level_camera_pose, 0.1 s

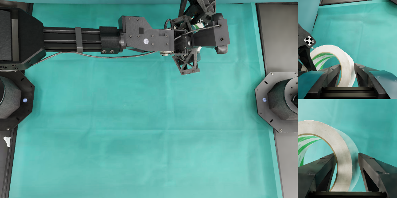R 118 572 368, -52 78 -35, -18 30 94, 26. L 152 567 280, 51 80 33, 19 27 -94, 26. Camera 680, 3 98 21, 100 -3 0
R529643342448578465482530594026 L538642320551580533519527406026

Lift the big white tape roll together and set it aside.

R531647345448579467483528594000 L538646321551579534520528406000
